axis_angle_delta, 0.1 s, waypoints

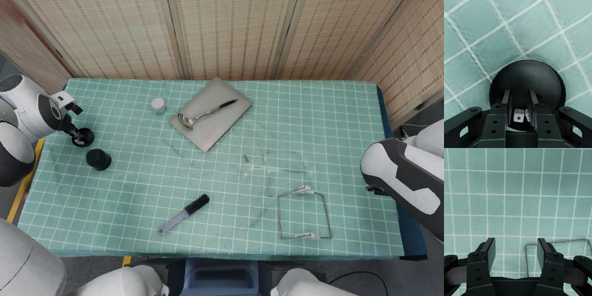R 326 -442 182, -1 0 -100, -100 6 1, 44. L 526 569 28, -1 0 -100, -61 -80 1, 18. Camera 139 -15 874, 37 2 -93, 2 -100 -1

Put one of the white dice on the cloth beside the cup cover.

right position: 0.0 -0.1 0.0; rotation: 0.13 -0.19 -0.97 0.6; gripper: 4.4
left position: -0.8 0.7 0.1; rotation: -0.11 -0.68 -0.72 0.5; gripper: 1.8
